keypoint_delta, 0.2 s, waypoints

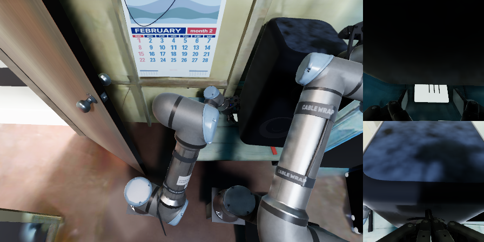R 489 516 481, 2 86 51, 100 0 -3, 0. L 348 1067 617, 60 80 -1, -1 0 -100, 78. Camera 1078, 1 88 48, 100 -2 0

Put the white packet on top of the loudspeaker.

R500500500504500500495500500 L500503500500500504500500496
